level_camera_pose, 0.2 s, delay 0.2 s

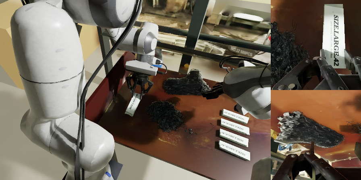R 340 597 519, -32 80 51, -84 1 -54, 73. L 3 653 538, -17 86 -48, -94 -1 33, 38. Camera 731, -1 75 66, 100 1 0
R585649380468580551416501446073 L501663385483586452406499533038

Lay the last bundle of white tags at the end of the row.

R585652378472583548414500449072 L515662390492585447401500514000
